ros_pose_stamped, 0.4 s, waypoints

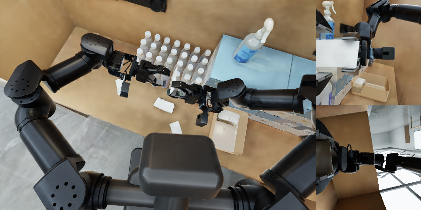R 363 2 351, 13 97 21, 12 -22 97, 59. L 404 25 354, -15 -97 -21, -13 23 -97, 72. Camera 111 37 962, 28 2 -96, 8 -100 0
right_pose: {position: {x: 0.3634, y: 0.0021, z: 0.3508}, orientation: {x: -0.089, y: -0.624, z: -0.777, w: 0.006}}
right_gripper: {position: 0.0595}
left_pose: {position: {x: 0.4040, y: 0.0250, z: 0.3542}, orientation: {x: 0.003, y: -0.777, z: 0.622, w: 0.097}}
left_gripper: {position: 0.0724}

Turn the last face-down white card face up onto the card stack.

right_pose: {position: {x: 0.3624, y: -0.0096, z: 0.3812}, orientation: {x: -0.088, y: -0.623, z: -0.777, w: 0.004}}
right_gripper: {position: 0.0543}
left_pose: {position: {x: 0.4114, y: 0.0578, z: 0.3913}, orientation: {x: 0.003, y: -0.779, z: 0.620, w: 0.091}}
left_gripper: {position: 0.0728}
